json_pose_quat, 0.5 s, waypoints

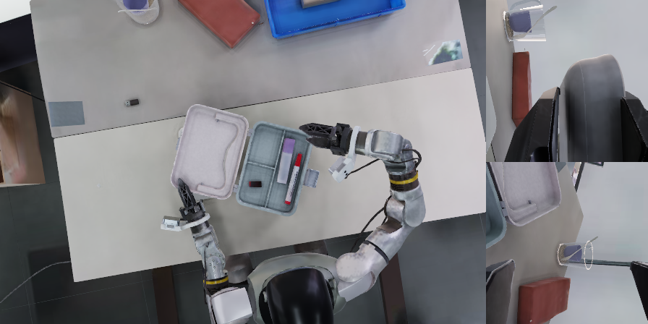R 330 -112 276, 39 83 -39, 33 27 90, 64. L 292 204 123, 98 15 15, -14 -6 99, 26. Camera 259 50 1327, 4 -1 -100, -22 -97 0
{"right": {"position": [0.330, -0.112, 0.276], "rotation": [0.070, 0.255, 0.795, 0.547], "gripper": 0.064}, "left": {"position": [0.292, 0.204, 0.123], "rotation": [0.482, 0.432, 0.487, 0.586], "gripper": 0.026}}

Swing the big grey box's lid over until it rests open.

{"right": {"position": [0.330, -0.111, 0.277], "rotation": [0.070, 0.254, 0.795, 0.546], "gripper": 0.065}, "left": {"position": [0.291, 0.205, 0.099], "rotation": [0.491, 0.413, 0.548, 0.536], "gripper": 0.020}}
